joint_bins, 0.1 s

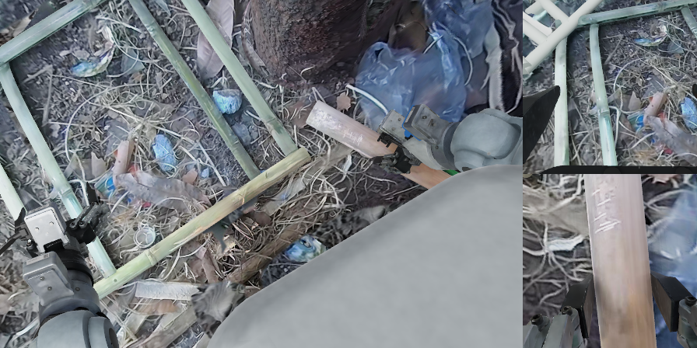R joints -82 36 -5 90 38 -20 0, 252 -314 21, 36 19 -91, 48 -88 0, 47. L joints 93 -70 -25 -115 -18 27 -5, 416 214 237, 80 -12 -59, -14 -99 0, 101. Camera 102 37 1212, 18 -11 -98, -51 -86 0

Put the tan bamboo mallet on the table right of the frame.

128 128 128 128 128 128 128 2 128 128 128 128 128 128 128 255
